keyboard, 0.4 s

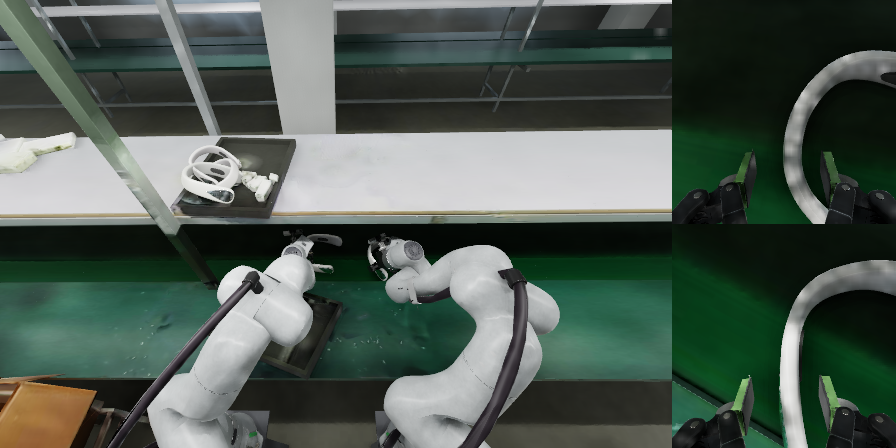R 167 1037 668, -24 88 41, 87 0 50, 62. L -199 1041 729, -10 80 59, 98 -1 19, 61. Camera 1078, -1 75 66, 100 2 0

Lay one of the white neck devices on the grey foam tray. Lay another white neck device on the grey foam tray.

R> a3 f9 w5 x1 L> a1 f11 w7
